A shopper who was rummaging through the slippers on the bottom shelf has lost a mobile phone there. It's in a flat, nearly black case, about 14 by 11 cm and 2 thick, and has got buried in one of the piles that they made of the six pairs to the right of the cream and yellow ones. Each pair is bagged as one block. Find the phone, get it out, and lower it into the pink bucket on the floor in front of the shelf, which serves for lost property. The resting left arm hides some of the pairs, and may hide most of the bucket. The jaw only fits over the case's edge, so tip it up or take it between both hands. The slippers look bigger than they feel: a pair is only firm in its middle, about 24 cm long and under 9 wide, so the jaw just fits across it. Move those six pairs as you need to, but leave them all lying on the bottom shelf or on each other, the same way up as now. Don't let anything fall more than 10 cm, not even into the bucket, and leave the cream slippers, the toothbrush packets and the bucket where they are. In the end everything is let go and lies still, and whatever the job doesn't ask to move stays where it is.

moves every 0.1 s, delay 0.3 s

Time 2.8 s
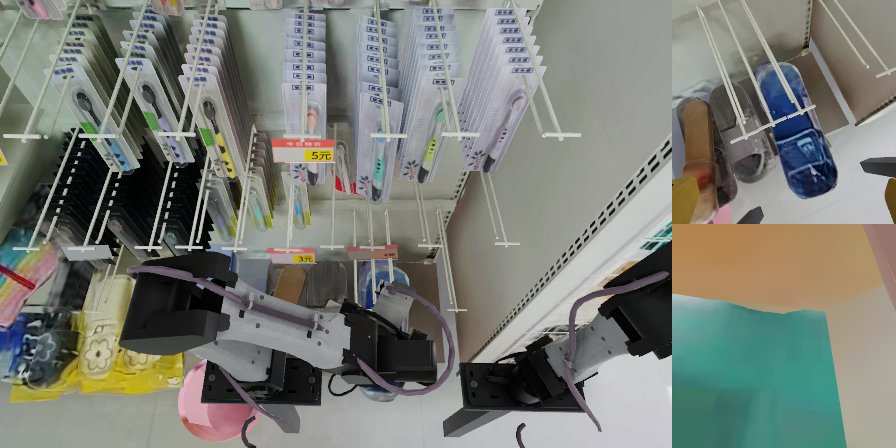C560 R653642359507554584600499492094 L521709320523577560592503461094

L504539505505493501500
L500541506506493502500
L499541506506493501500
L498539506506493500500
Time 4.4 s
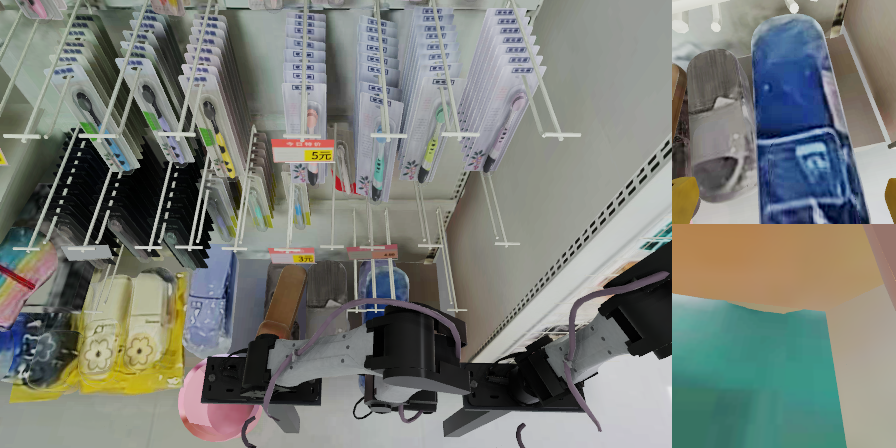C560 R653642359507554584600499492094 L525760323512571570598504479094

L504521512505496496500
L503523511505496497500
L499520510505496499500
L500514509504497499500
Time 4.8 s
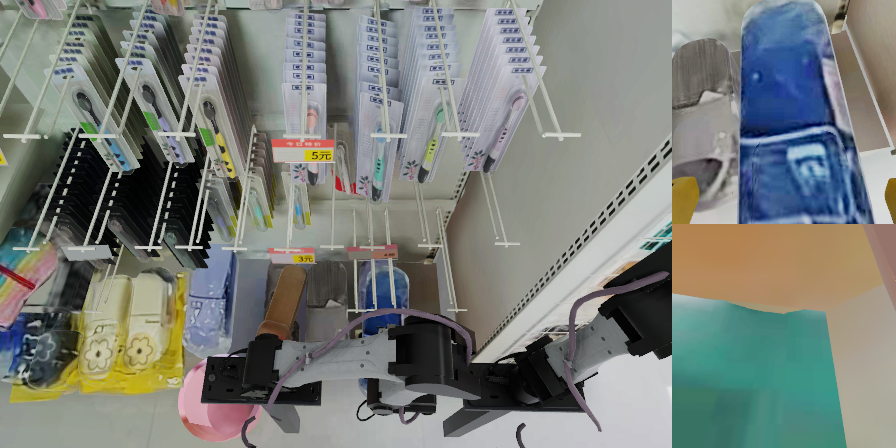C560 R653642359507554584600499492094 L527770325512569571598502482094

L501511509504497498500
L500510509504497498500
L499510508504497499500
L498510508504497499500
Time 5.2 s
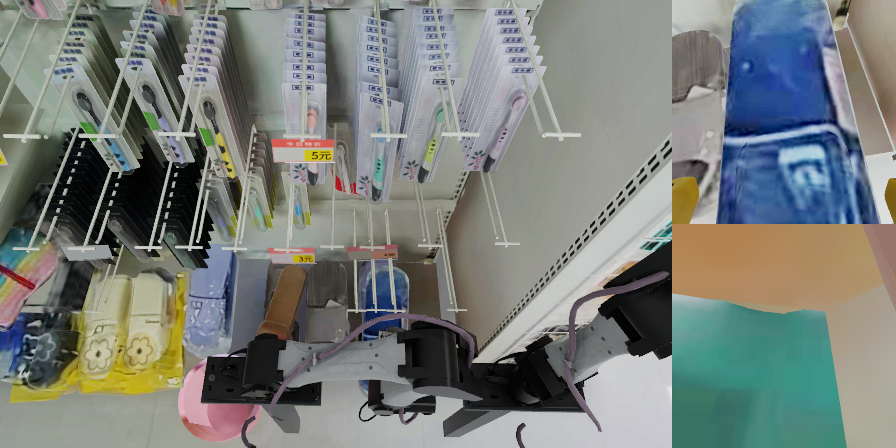C560 R653642359507554584600499492094 L528777326512568572599501483094

L499509508504497499500
L498509508504497498500
L498507508504497498500
L497505508504497499500
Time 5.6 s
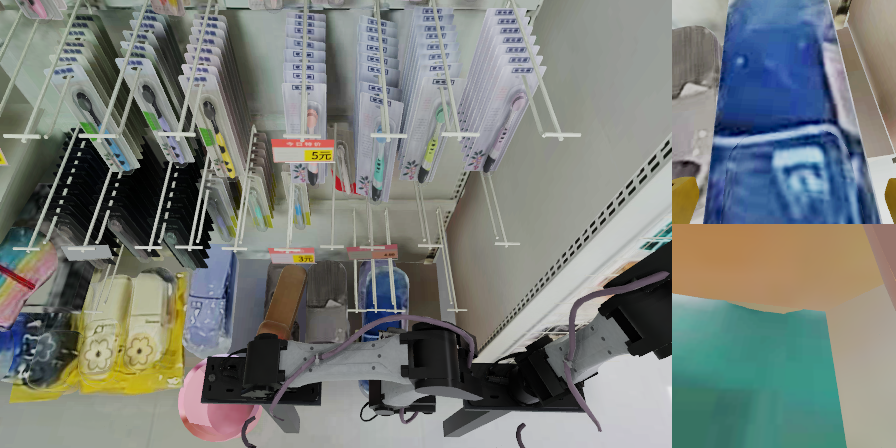C560 R653642359507554584600499492094 L528780327512568573599500484094

L497502507504498499500
L498501507504498499500
L497501506504498500500
L496501506503498500500
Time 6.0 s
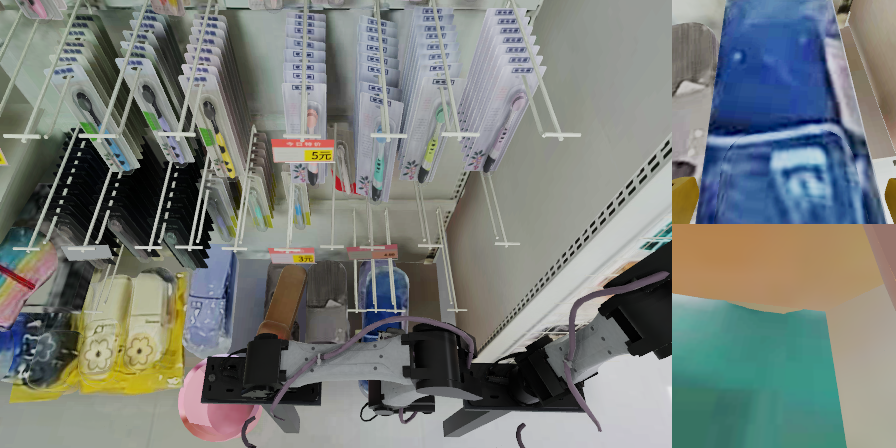C560 R653642359507554584600499492094 L529782327512567573599499485094

L497501505503498500500
L498500504
hold
hold
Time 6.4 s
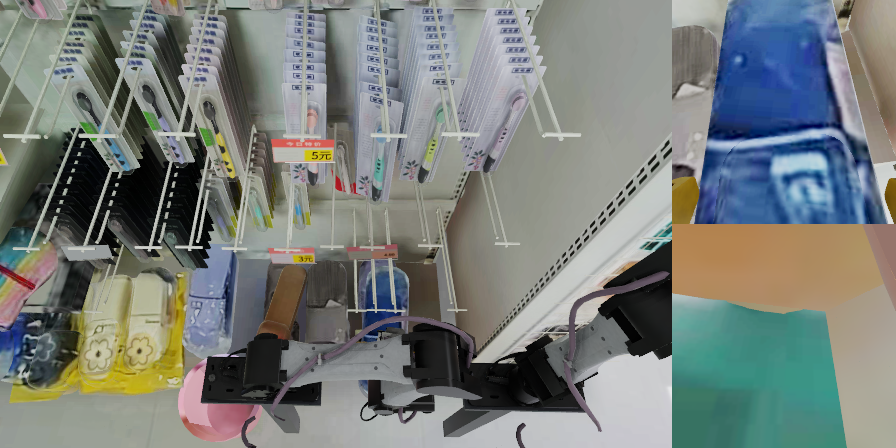C560 R653642359507554584600499492094 L528782328512566574599499486094

hold
hold
hold
L500504500499498500500
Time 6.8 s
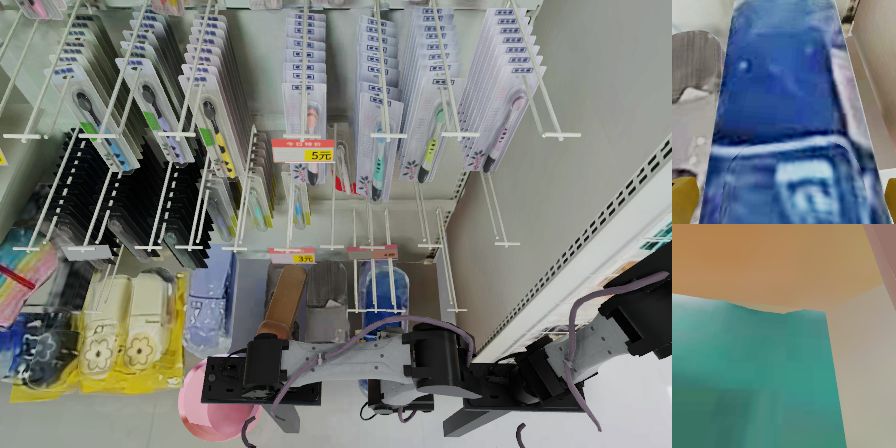C560 R653642359507554584600499492094 L528782329511565576599499487094

L501507500498497500500
L501511501498497500500
L500514502
L499517503
L498517503
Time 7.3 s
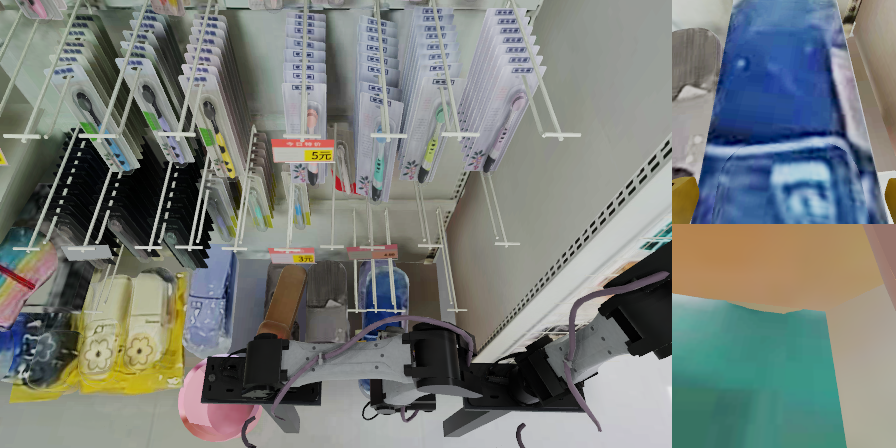C560 R653642359507554584600499492094 L529783329510565576599498489094

L500517503
L501516503
L501516503499502502500
L501514502498503502500
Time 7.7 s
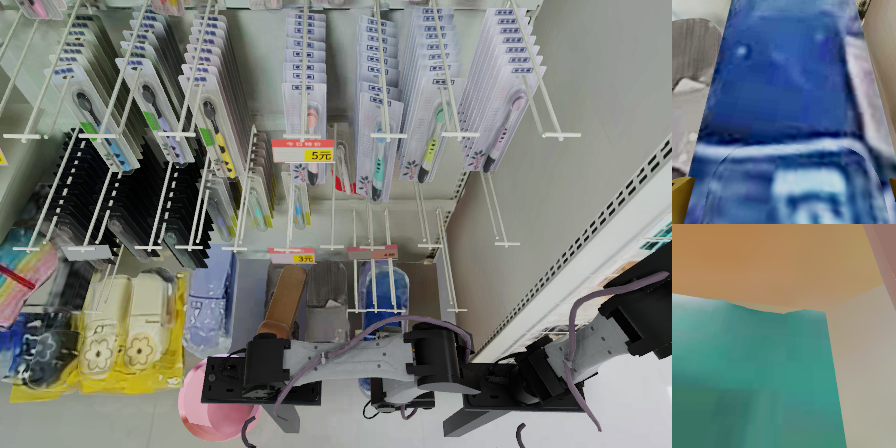C560 R653642359507554584600499492094 L528788331508565576600498491094

L502511501498503502500
L501507500498503502500
L502508499498502502500
L502509500498502502500
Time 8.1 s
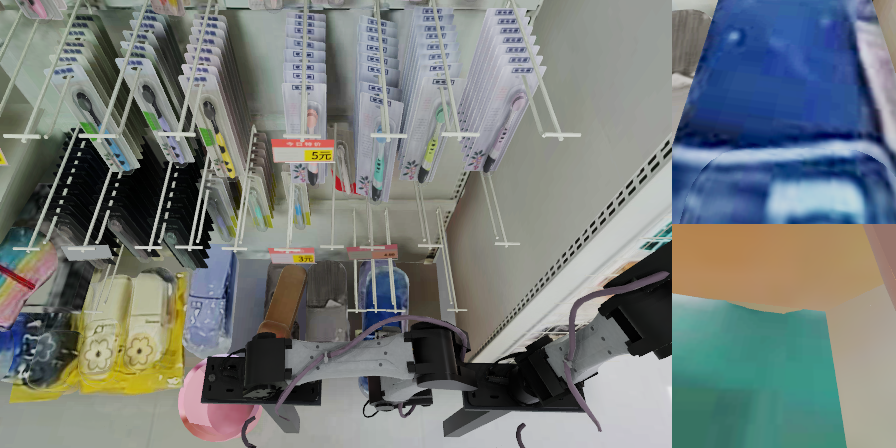C560 R653642359507554584600499492094 L528792333508564576600497492094

L502510500498502502500
L500510501498502502500
L500507499498502502500
L501505498498502502500
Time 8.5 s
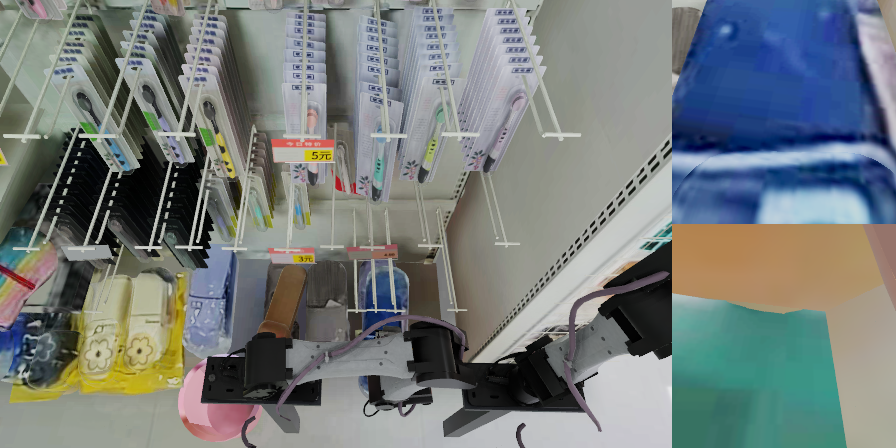C560 R653642359507554584600499492094 L529795333508564576600497492094

L502503498498502501500
L502503498498502501500
L500503497498502502500
L501502497498502502500
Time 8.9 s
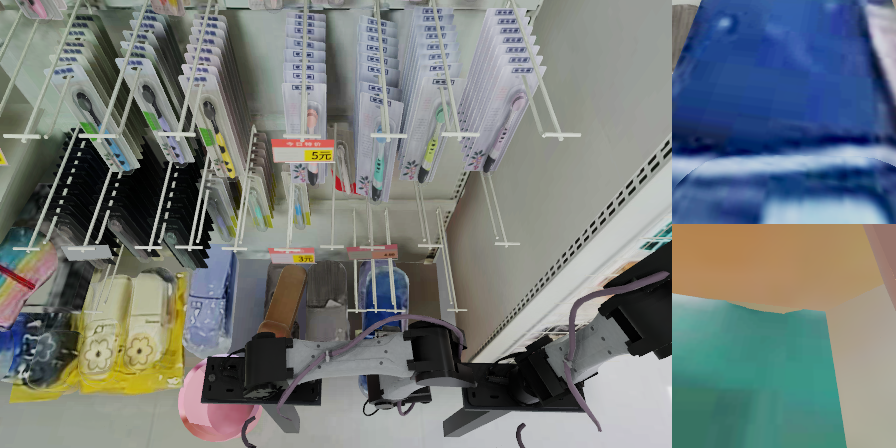C560 R653642359507554584600499492094 L528796334508564576600497492094

L501502498498502501500
L501502498
hold
hold
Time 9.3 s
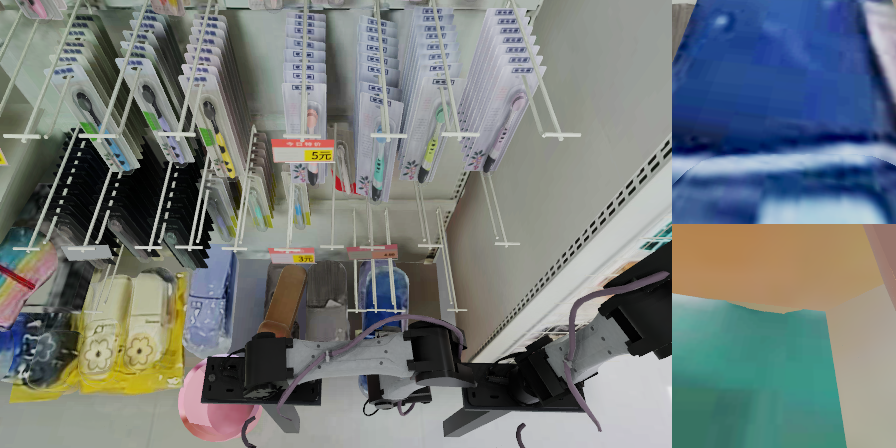C560 R653642359507554584600499492094 L528796334508565576600498491094

hold
hold
L499499500500500500460
L499499500500500500460
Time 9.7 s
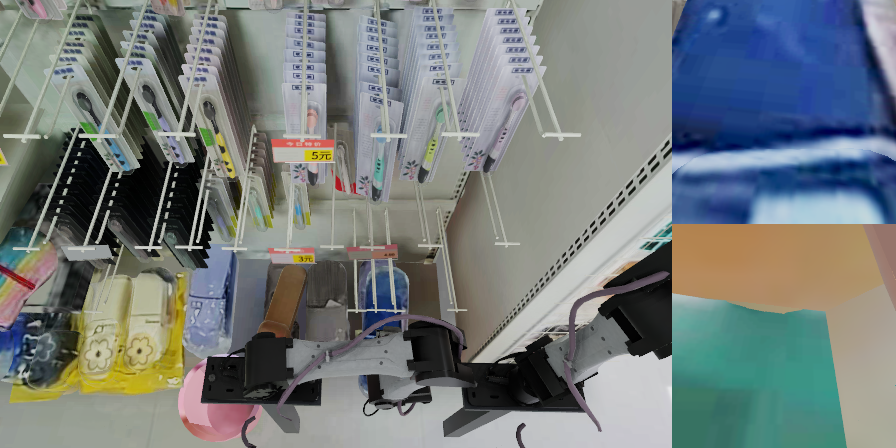C560 R653642359507554584600499492094 L529797333509566575599499490094

L499499500500500500460
L500499500500500500460
L500499500500500500460
L501500500500500500460
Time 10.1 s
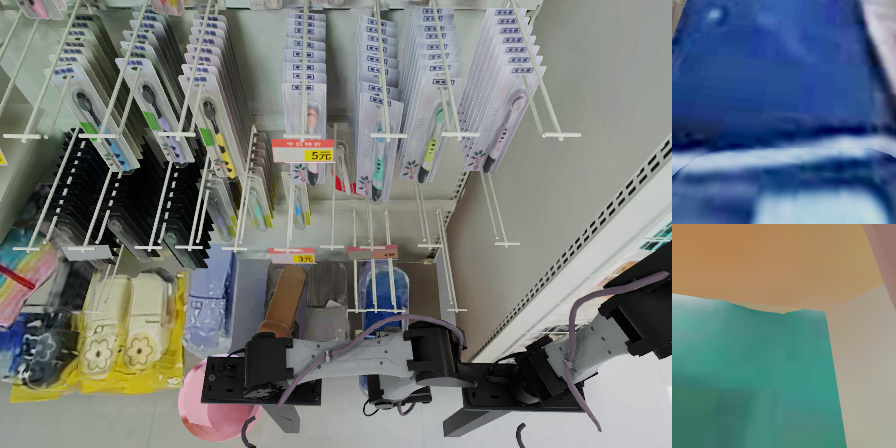C560 R653642359507554584600499492094 L529797333509566575599498490080

hold
L500490500
L500480500
L502481501
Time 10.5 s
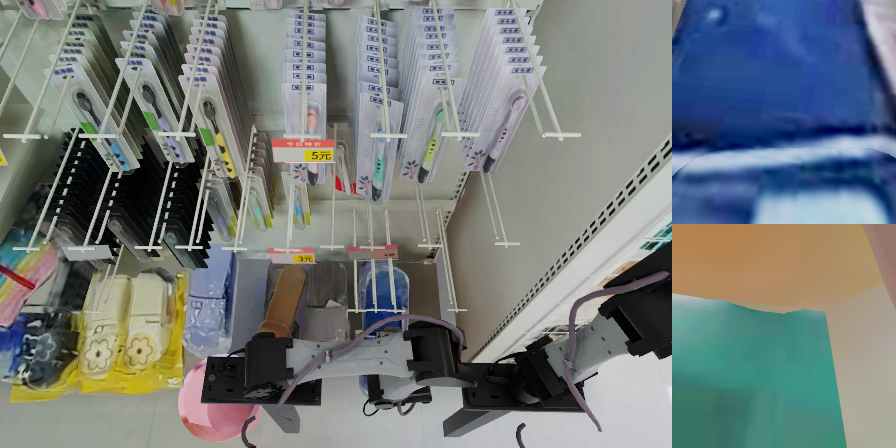C560 R653642359507554584600499492094 L529797333509566575599498490079

L507484502
L511485505504499497490
L512486505504499497490
L511486505504499497490
L512486505504499497490
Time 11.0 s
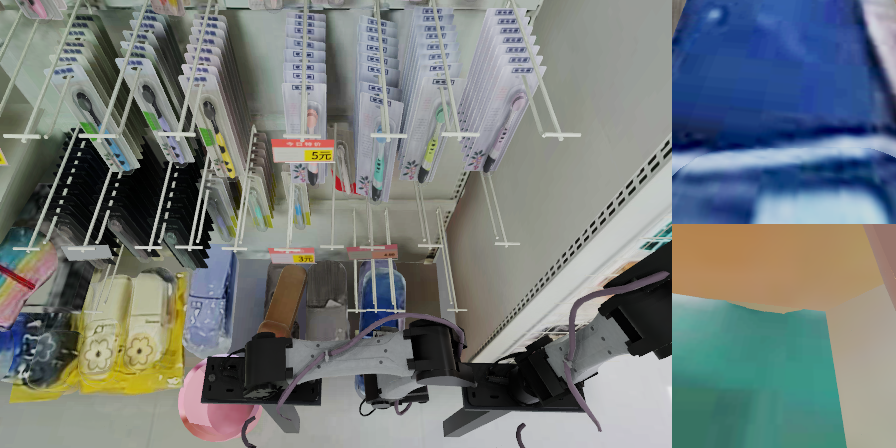C560 R653642359507554584600499492094 L526796332508568572599500489079

L510487505504499498490
L505490505504499499490
L500494504504499500490
L497496503503499500490
L498498502
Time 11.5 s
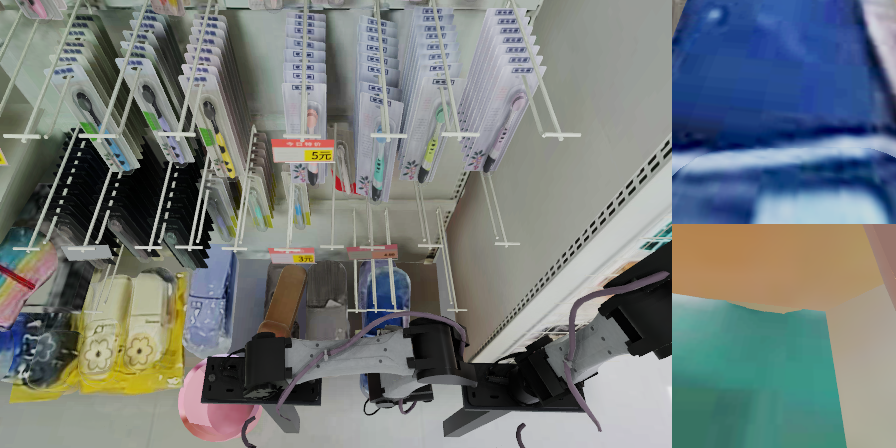C560 R653642359507554584600499492094 L529793332510568573599498489079

hold
hold
hold
hold
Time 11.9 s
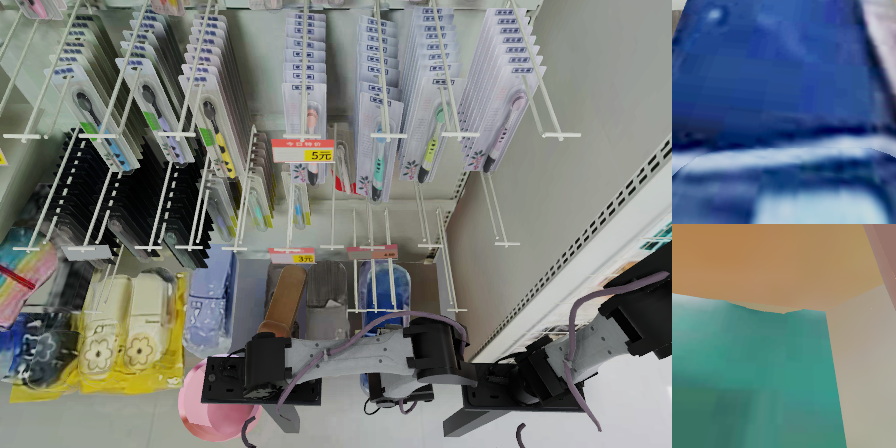C560 R653642359507554584600499492094 L529792333509566575599498489079

hold
L486499498501500500490
L471497496503500500490
L469497496503499501490
L459501496503499503490
L455504494
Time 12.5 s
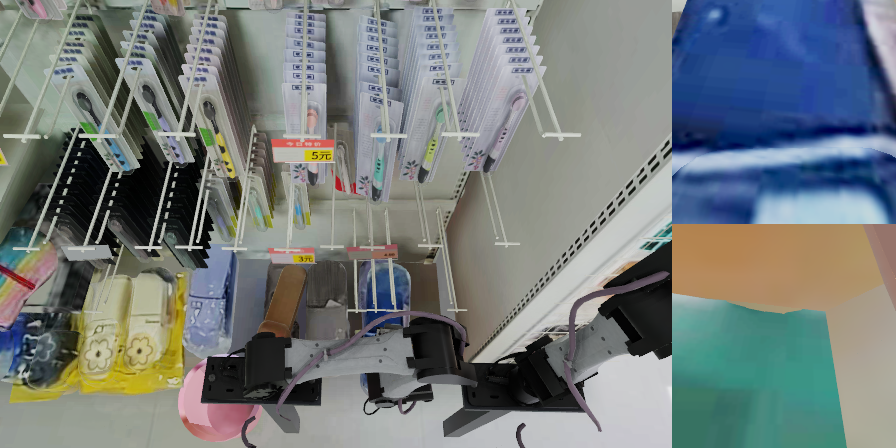C560 R653642359507554584600499492094 L528791333511565575599496490079

L452505493502500504490
L445508496501499506490
L446509499500497504490
L450509500500497504490
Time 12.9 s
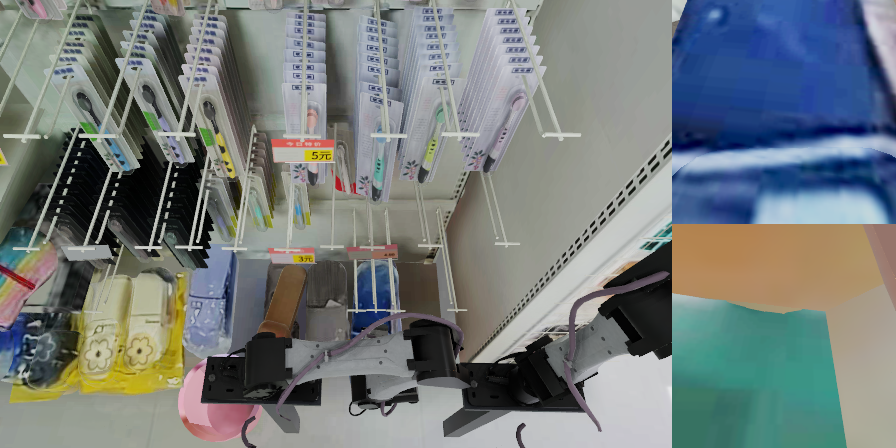C560 R653642359507554584600499492094 L520789333511563577599494491079

L449511509500494506490
L451511516500492505490
L456510517499493507490
L463512514498496510490
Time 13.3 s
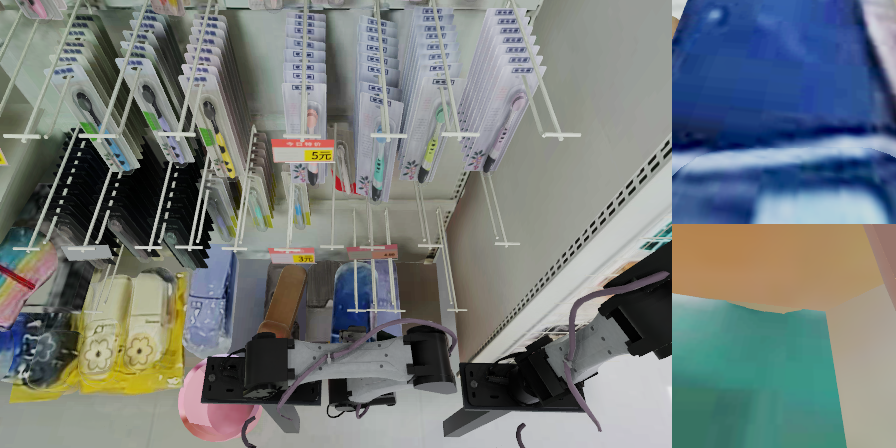C560 R653642359507554584600499492094 L508791333509562578600493494079

L474513512497499510490
L482514510496500508490
L489515507496502507490
L492514502495503506490
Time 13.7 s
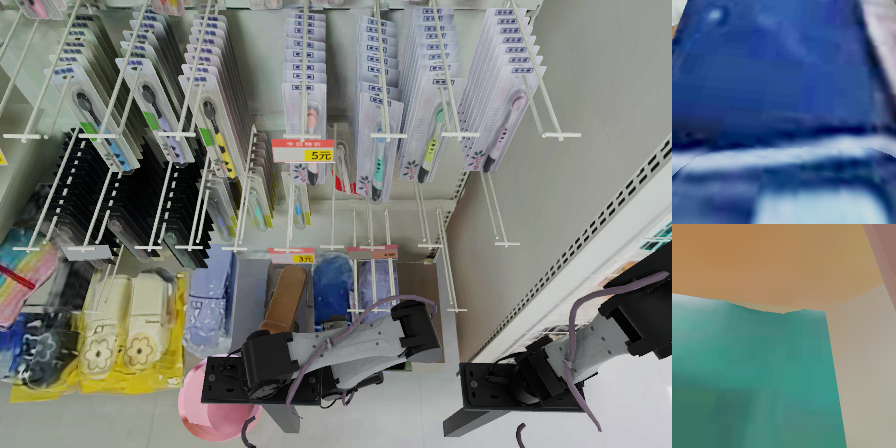C560 R653642359507554584600499492094 L498793341500560580599491507079

L493516498495504505490
L494517495496504503490
L494518494496503503490
L494518493496503502490
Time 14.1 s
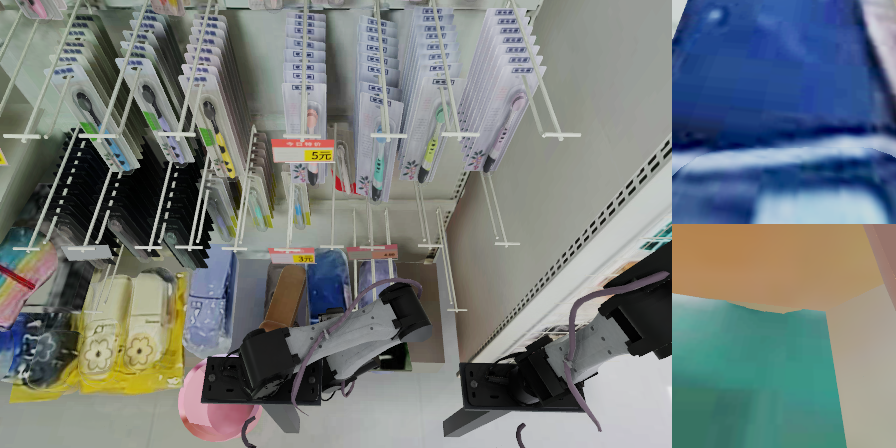C560 R653642359507554584600499492094 L496794346496560580599495509079

L495518494496502502490
L493516493496502502490
L493513493496502502490
L493510493496502502490
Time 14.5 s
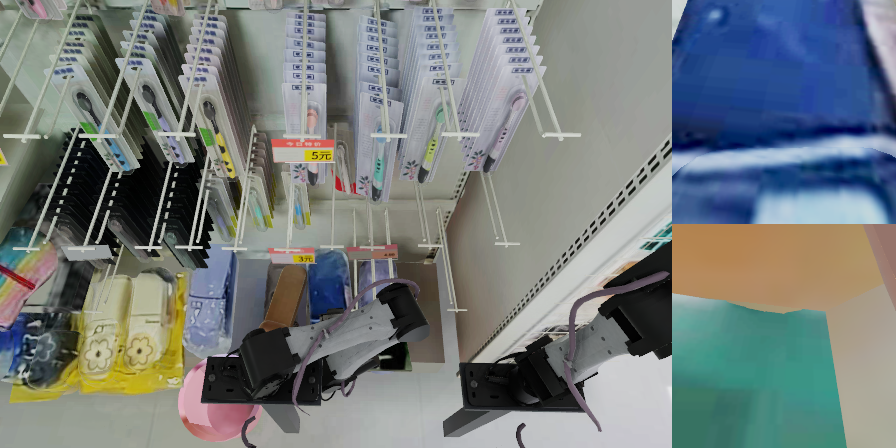C560 R653642359507554584600499492094 L496797346496560580600495508079

L493510493496502502490
L493510493496502502490
L493510493496502502490
L494508494497502502490
L495507495497502501490
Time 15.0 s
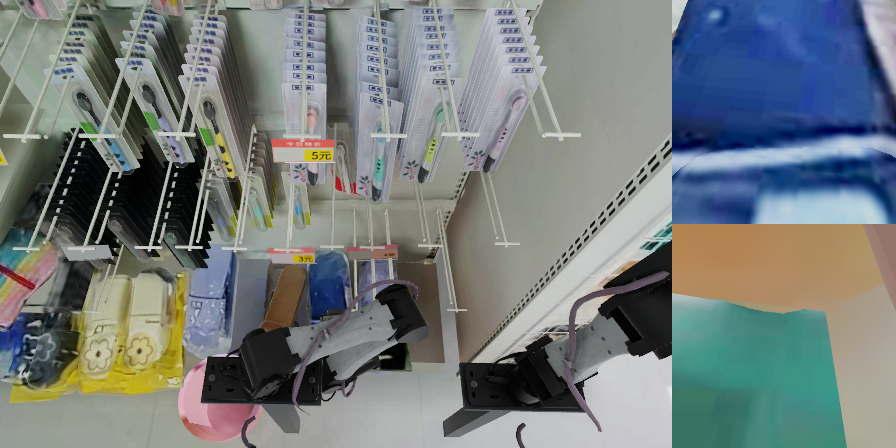C560 R653642359507554584600499492094 L496798346496560580600496508079

L496506495497502501490
L496506495497502502490
L497506496497501502490
L497505496497501501490
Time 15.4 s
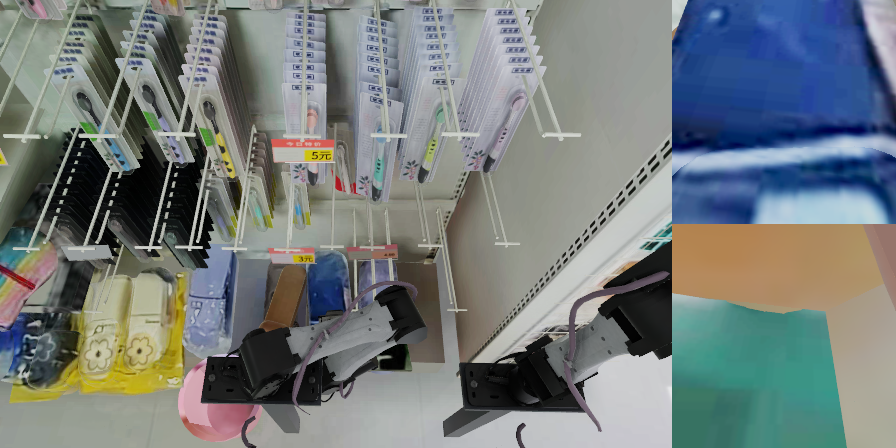C560 R653642359507554584600499492094 L496799346496560580600496508079

L498504496497501501490
L498504496497501501490
L499503497
L499503497
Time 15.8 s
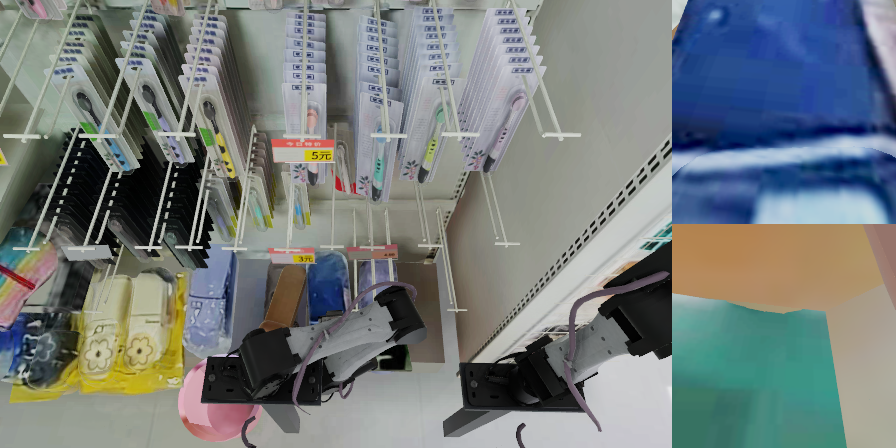C560 R653642359507554584600499492094 L495799345496560580600496508079

L499502497
L499502498
L499501498
hold
hold
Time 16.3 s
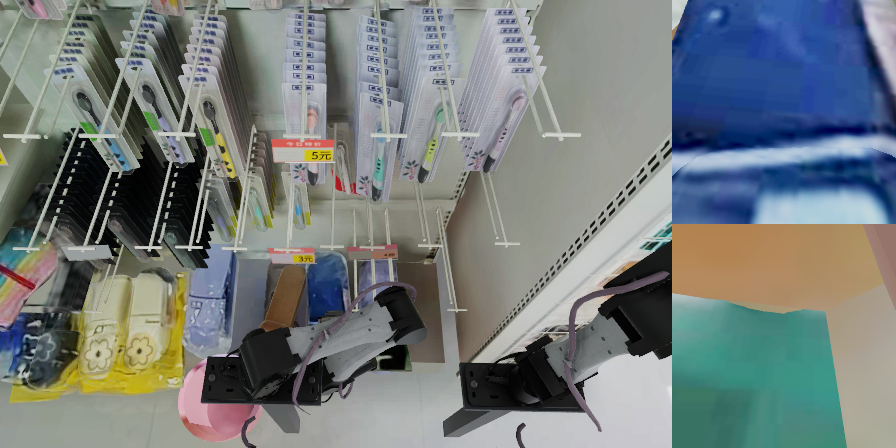C560 R653642359507554584600499492094 L495800345496561579600497508079

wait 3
L500501499499501500515
L500501499499501500515
L500501499499500500513
L503493506504498499500
L505491509507497498500
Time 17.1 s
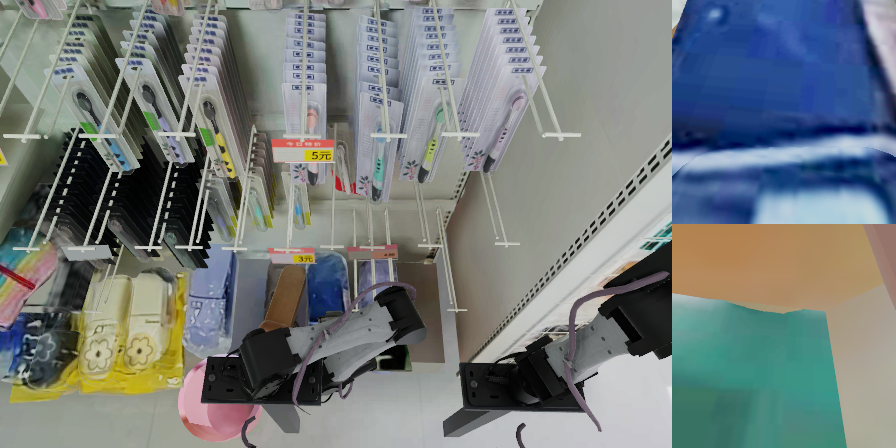C560 R653642359507554584600499492094 L494801344497563577600498506086

L505491509507497498500
L511484507507497498500
L517479505506498498500
L517472502505498497500
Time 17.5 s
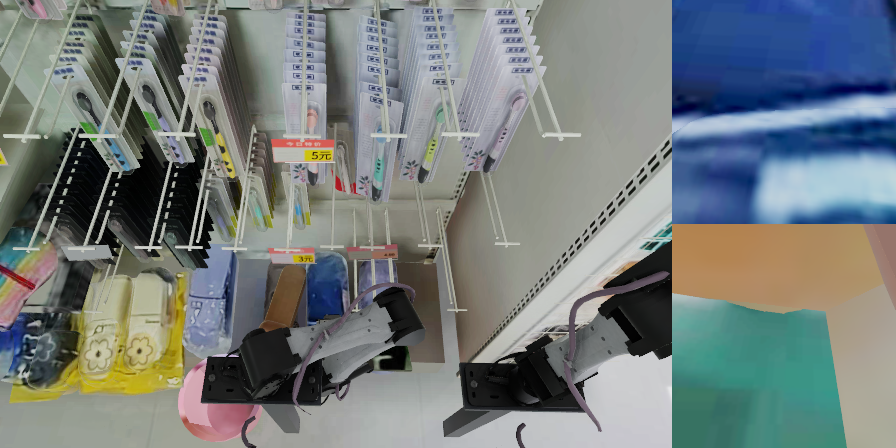C560 R653642359507554584600499492094 L493803342497567575600500505093

L515470498504499495500
L509466495503499496500
L508464492502499496500
L510473491505505500500
